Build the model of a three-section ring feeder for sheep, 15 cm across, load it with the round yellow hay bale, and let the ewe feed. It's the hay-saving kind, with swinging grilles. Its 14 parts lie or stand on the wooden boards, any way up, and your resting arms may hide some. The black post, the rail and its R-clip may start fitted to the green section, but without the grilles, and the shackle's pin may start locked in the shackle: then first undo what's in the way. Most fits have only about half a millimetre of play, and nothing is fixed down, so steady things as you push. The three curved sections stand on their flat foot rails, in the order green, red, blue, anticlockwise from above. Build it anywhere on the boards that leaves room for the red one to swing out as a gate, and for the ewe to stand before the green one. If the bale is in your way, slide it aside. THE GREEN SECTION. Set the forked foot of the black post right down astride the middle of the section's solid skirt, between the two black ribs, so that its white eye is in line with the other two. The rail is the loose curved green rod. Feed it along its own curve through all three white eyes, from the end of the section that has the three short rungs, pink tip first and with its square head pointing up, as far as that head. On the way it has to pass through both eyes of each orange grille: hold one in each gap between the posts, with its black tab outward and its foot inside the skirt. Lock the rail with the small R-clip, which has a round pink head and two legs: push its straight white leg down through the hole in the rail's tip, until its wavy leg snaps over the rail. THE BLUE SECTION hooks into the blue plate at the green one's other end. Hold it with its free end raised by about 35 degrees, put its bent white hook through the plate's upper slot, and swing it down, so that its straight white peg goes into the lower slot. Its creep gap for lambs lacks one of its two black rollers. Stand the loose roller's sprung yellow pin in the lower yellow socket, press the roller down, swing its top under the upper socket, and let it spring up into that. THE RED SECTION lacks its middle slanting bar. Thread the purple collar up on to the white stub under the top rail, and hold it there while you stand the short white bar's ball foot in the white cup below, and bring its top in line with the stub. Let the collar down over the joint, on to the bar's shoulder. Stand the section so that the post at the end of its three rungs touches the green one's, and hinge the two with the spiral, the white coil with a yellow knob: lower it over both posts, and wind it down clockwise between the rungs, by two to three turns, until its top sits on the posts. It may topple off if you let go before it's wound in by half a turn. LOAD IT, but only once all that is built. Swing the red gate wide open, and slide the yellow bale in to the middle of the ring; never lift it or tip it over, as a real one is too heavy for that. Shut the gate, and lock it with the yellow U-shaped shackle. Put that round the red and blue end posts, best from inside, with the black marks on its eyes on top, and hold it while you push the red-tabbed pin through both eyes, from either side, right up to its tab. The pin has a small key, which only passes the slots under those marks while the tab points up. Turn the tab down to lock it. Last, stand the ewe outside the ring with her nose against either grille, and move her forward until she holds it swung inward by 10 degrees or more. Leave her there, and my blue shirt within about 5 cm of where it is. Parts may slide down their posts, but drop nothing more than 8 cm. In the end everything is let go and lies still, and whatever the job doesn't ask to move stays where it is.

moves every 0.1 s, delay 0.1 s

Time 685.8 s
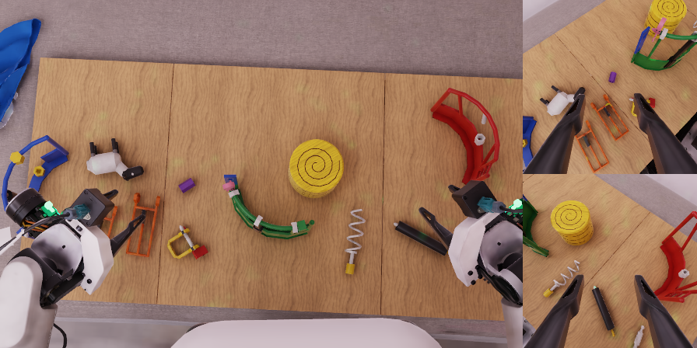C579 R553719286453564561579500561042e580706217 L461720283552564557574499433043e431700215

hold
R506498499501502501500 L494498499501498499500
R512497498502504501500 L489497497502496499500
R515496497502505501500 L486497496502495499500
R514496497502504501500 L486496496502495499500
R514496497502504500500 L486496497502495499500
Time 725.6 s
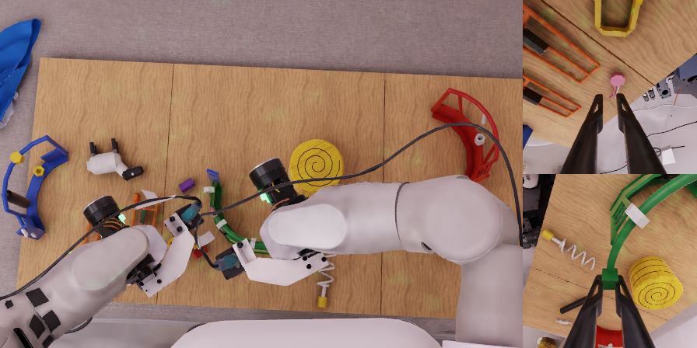C579 R509731274499600499452500588011e550668269 L461749267494600493562499421014e432694238

R504500502500494500490 L500496509499490501500
R504499502500494500490 L500498509499489501500
R505499503500491500490 L500500512498485501500e505495512
R504500502500494499490 L500500509499490500500e503493512
R504500502500495500490e497492500 L499500510500490501500
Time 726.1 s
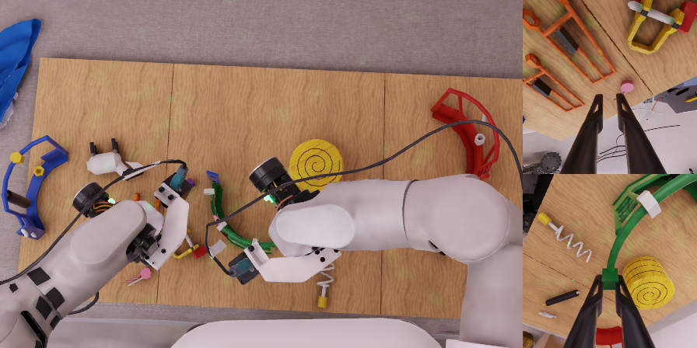C579 R511731275499600499440500580011e552667269 L461748272494599489578498437014e434693242

R505500504500492500490e497491500 L499500512498485502500
R503500503501494499490 L501500508499490501500
R502500503500494500490 L500500509499490501500
R504500504500491500490 L499501512498485501500e507495512
R504500503500495500490e496491500 L501500509499490500500e504492511
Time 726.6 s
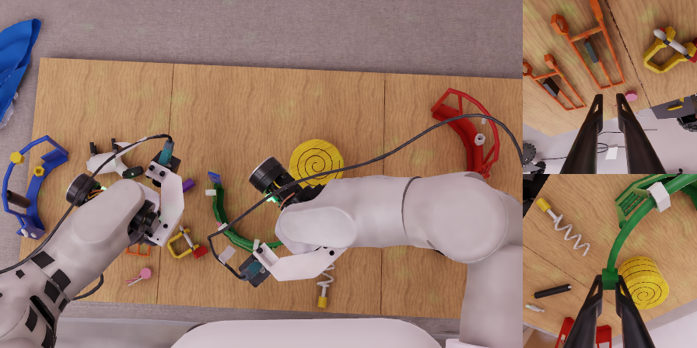C579 R513731276499600499430500571011e551665269 L460748277495599485590498456014e437693246

R503500503500496500490e493489500 L499502509500491501500
R504499505501492499490 L499504511498486502500
R503500503501494500490 L501503509499490501500
R502500503500496500490 L501504507499492500500
R503500503500494500490e494493499 L500507508499490501500
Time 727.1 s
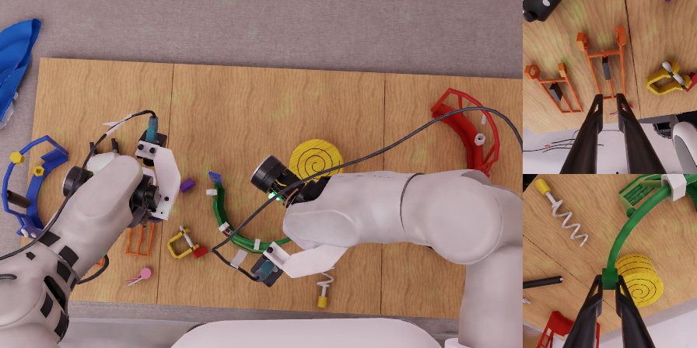C579 R515731278499600499423500564011e550662269 L460749281496598482597499474014e440691250

R503500503500494500490e493491499 L500507509499489501500
R502500503501496499490 L501504506500493500500e507497507
R502500504500495500490 L501501503e502494505
R503500505500491500490
R504500506500491500490
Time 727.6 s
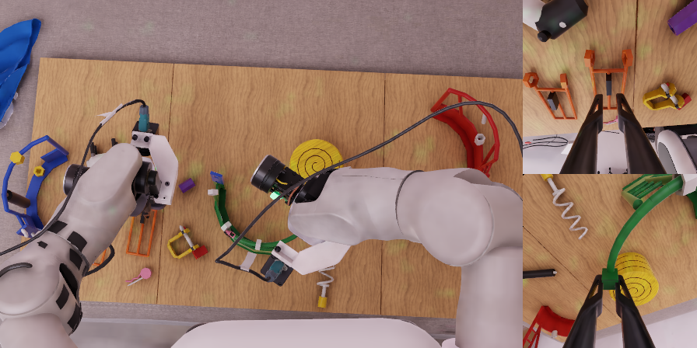C579 R516731279499600499416500554011e548660269 L460751284498598481599499485014e444691253

R504501505500491500490e495495499
R504501506500491500490e493494499
R503499507501490500490
R502500504500494500490
R502500504500495500490
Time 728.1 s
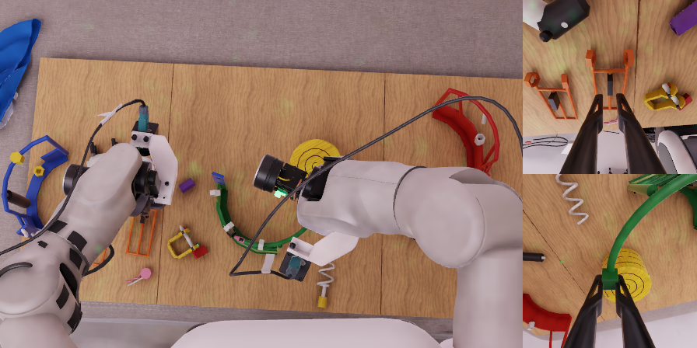C579 R518731282499600498408500540011e547659269 L460751284498598481599499485014e444691253

R502500504500494500490
R502500504500494500490
R501500504500495500490 Le500495504
R501500503500495500490 Le500494504
R501501503500495500490
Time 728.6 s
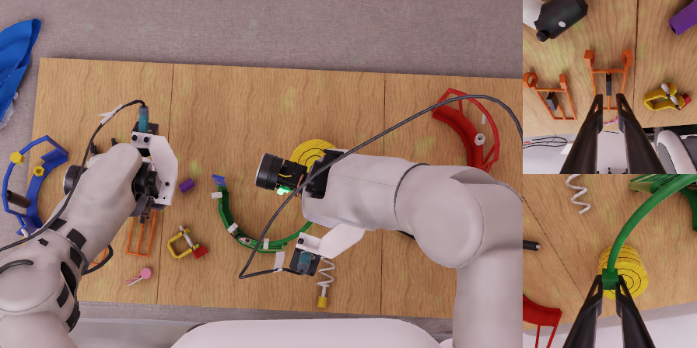C579 R519731284499600498405500530011e547659269 L460751284498598481599499486014e444690253

R501500503500495500490
R500500503500495500490
R500500503501495500490
R500500504501495500490
R501500504500495500490
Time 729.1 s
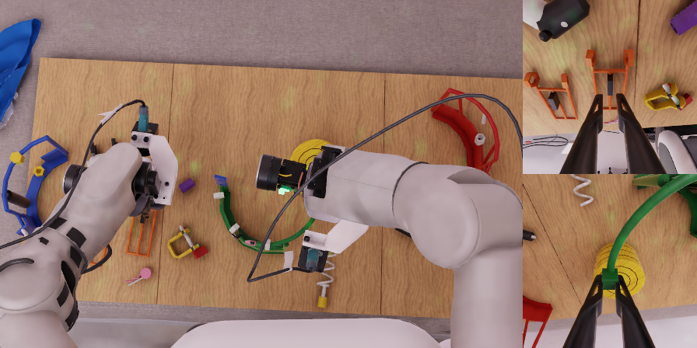C579 R519731285500600498402500521011e547659269 L460751284498598481599499485014e444690254

R500500503
R500500502500498500490
R500500503500496500490
R501500504500495500490
R500500504501495500490
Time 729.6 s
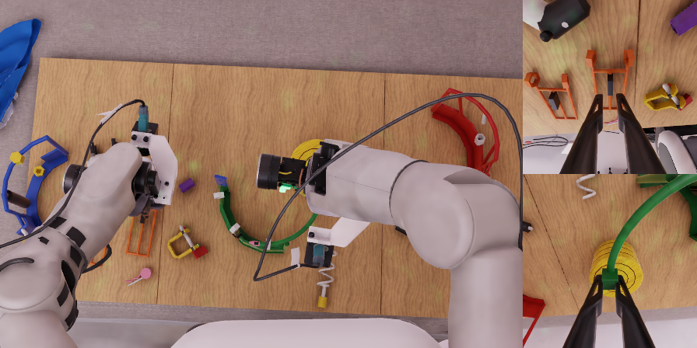C579 R519731286500600498401500514011e546659269 L460751284498598481599500485014e444690254

R500500502501497500490
hold
Re504503501
Re504503501
hold
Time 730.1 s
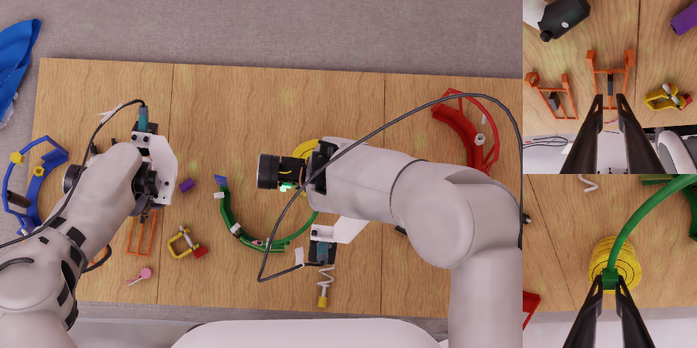C579 R519731287500600499401500510011e546660269 L460751284498598481599500486014e444690254

hold
hold
hold
R501500499500502500490
R502500498500504500490
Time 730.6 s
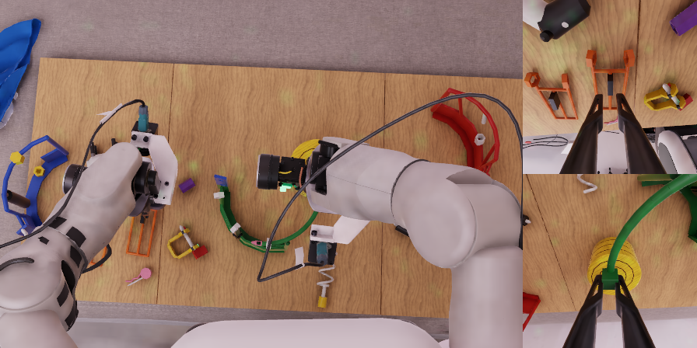C579 R519731287500600499401500511011e546660269 L460751284498598481599500486014e444690254

R502500497500504500490
R502500498500503500490
R502500498499503500490
R502500497499504499490
R502500497500505499490
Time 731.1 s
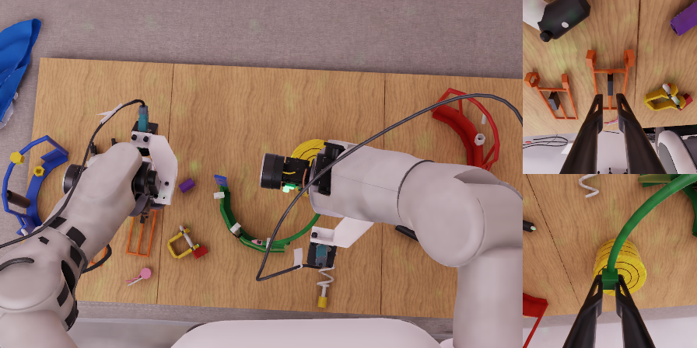C579 R520731286501600498402501518011e548660269 L460751284498598481599500486014e444690254

R502499497500504500490
R502500497500504500490
R502500497500504500490
R502499497500504500490
R502499498500504500490e497495499
